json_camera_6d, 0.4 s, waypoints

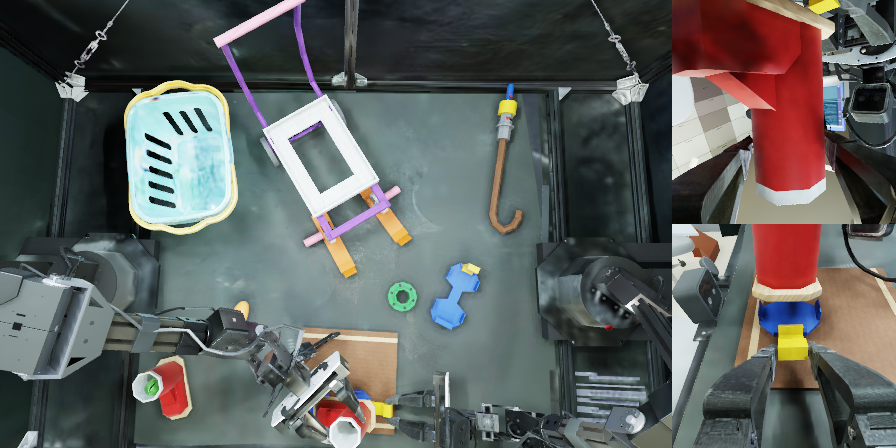R 102 346 787, -96 2 29, 2 -99 14, 22. L 17 330 689, 70 69 16, 71 -70 -7, 48. Camera 866, -1 -15 -99
{"right": {"position": [0.102, 0.346, 0.787], "rotation": [-0.289, -0.139, -0.947, 0.018, -0.990, 0.140], "gripper": 0.022}, "left": {"position": [0.017, 0.330, 0.689], "rotation": [-0.067, -0.160, 0.985, 0.707, -0.705, -0.066], "gripper": 0.048}}

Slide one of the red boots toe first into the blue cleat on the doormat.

{"right": {"position": [0.102, 0.346, 0.787], "rotation": [-0.288, -0.138, -0.948, 0.017, -0.990, 0.139], "gripper": 0.000}, "left": {"position": [0.013, 0.328, 0.693], "rotation": [-0.079, -0.160, 0.984, 0.702, -0.709, -0.059], "gripper": 0.004}}
